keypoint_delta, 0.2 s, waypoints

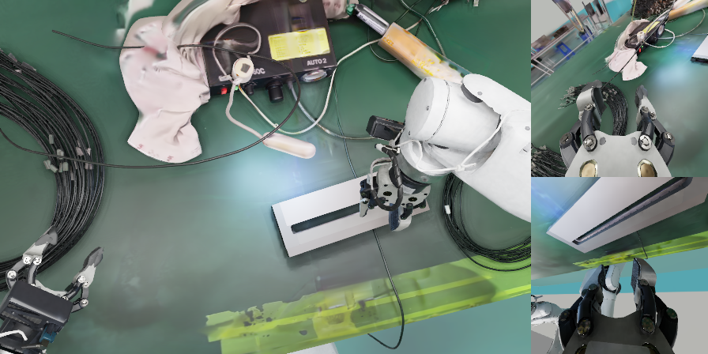R 267 741 57, -10 91 -40, 98 2 -19, 45. L -189 674 8, 36 21 91, 83 36 -42, 55. Camera 853, 11 98 15, 99 -11 0

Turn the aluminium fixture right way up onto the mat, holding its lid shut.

R489505487507506514493498497 L507511493505496497518494498
